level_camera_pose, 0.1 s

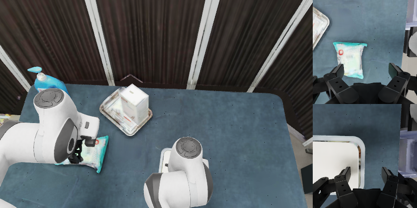R 86 932 190, -2 100 -7, -11 -7 -99, 60. L -253 816 284, -1 100 -3, -6 -3 -100, 85. Camera 1129, 1 87 49, 100 -1 0
R522733297498600493489493401060 L437704321499600497494497400085

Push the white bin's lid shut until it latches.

R521738297500600495486495401060
